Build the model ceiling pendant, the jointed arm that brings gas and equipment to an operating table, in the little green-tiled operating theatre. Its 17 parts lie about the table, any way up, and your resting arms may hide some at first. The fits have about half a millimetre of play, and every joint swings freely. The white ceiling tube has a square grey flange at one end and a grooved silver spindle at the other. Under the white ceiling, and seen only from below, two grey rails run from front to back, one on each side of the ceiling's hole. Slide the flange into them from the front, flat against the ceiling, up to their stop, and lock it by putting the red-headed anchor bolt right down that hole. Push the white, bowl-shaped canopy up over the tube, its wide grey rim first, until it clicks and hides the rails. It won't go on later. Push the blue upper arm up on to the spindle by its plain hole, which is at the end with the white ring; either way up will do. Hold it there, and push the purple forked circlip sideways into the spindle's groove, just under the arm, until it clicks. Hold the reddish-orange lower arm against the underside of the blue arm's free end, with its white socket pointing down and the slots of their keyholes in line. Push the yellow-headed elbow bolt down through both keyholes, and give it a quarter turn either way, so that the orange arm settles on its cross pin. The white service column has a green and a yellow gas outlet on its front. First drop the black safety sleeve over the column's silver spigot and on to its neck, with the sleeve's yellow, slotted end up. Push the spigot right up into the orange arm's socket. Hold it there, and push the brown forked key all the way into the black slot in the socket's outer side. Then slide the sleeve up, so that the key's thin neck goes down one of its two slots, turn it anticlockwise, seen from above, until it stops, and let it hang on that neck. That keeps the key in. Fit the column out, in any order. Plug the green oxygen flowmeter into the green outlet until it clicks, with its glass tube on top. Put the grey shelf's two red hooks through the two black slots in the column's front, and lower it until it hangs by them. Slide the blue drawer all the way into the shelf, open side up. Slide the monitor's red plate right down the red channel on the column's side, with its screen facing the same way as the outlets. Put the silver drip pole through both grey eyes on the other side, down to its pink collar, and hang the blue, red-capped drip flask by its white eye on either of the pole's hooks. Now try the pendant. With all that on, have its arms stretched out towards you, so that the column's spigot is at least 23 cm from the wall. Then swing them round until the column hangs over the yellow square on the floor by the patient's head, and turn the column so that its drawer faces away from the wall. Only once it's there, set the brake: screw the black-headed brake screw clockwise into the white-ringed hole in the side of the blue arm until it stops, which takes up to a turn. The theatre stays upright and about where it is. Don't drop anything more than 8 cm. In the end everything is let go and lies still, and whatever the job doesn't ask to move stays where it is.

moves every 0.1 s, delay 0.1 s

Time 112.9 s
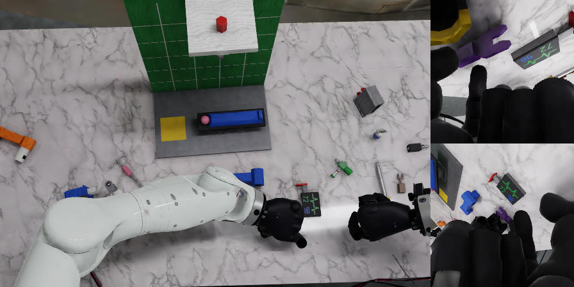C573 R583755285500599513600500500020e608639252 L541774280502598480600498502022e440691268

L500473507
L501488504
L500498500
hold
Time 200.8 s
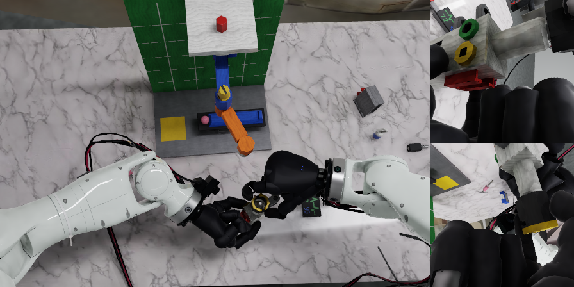C573 R522726288450564442576501435031e615652242 L520749286572549549556500417033e409689261

R500513500
R500514500
R500511500
R500509500
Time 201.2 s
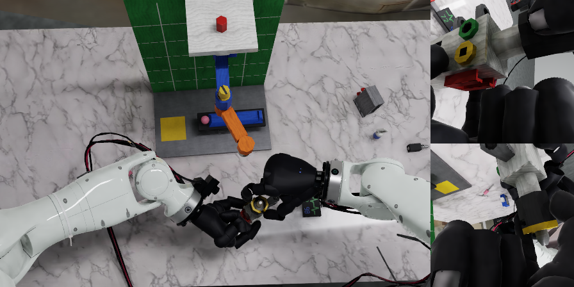C573 R522730288450564442576501435031e614654244 L520749286572549549556500417033e409689261

R500509500
R500509500
R500509500
R500506500
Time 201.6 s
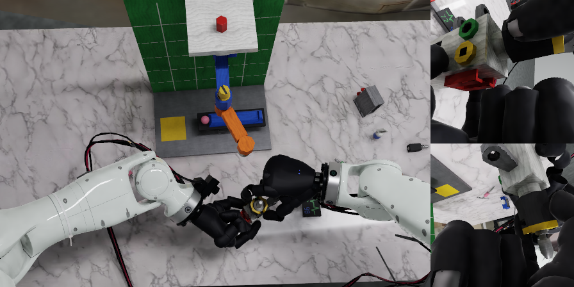C573 R522733288450564442576501435031e613655246 L520749286572549549556500417033e409689261

R500506500
R500506500
R500505500e500505499
R500502500e501504498
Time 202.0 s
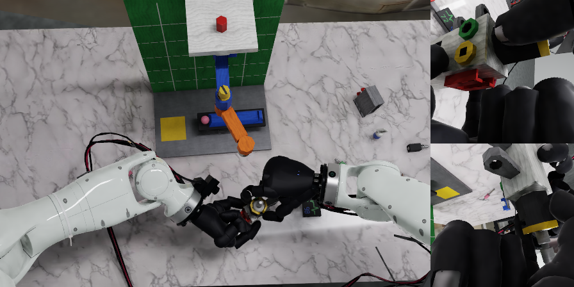C573 R522735288450564442576501435031e612656246 L520749286572549549556500417033e409689261

hold
hold
hold
R500500500500500500522
R500500500500500500522
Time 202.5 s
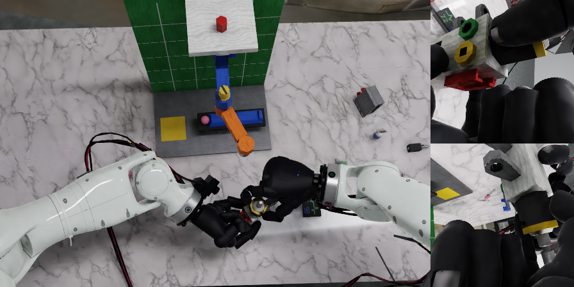C573 R522735288450564442576501435031e612656246 L520749286572549549556500417033e409689261

R500500500500500500517
hold
hold
hold
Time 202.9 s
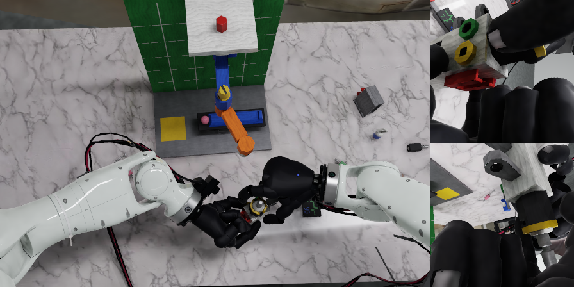C573 R522735288450564442576501435044e613656246 L520749286572549549556500417033e409689261

hold
R502494503
R504488505
R508477510
R511469513
R508478511
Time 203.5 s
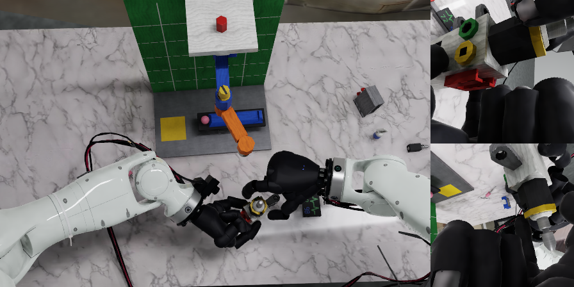C573 R526727291450564442576500435044e614654244 L520749286572549549556500417033e409689261

R502492504
hold
hold
R513507500502506506500
R526514501504512511500
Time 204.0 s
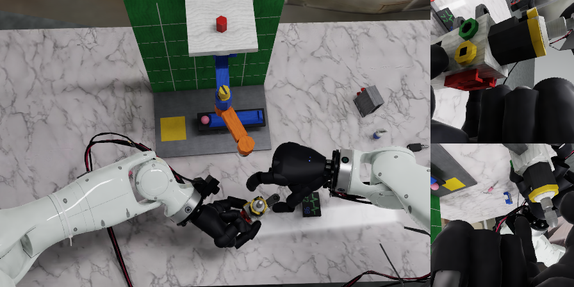C573 R527725292446563445574505433044e615654241 L520749286572549549556500417033e409689261

R534521501503516511500
R532520500503515511500
R531519500502515512495
R531520500502516511495
